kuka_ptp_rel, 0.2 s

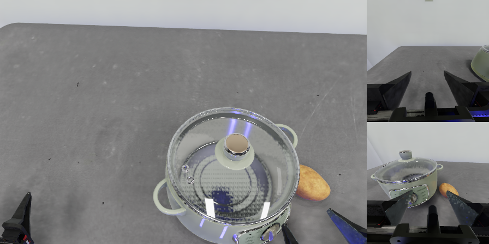R joints 3 5 1 -11 -18 -1, 230 -239 117, 89 35 -28, 34 -94 -8, 88. L joints -3 2 1 -11 -2 -1, 240 287 129, 97 -5 -24, -5 -100 1, 88. Camera 75 -35 606, 58 3 -81, 5 -100 0

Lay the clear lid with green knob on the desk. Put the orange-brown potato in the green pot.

R: PTP_REL {A1 -19.62, A2 24.38, A3 8.08, A4 0.77, A5 -22.34, A6 -16.78}
L: PTP_REL {A1 -15.67, A2 13.83, A3 4.47, A4 5.93, A5 -10.74, A6 -1.43}
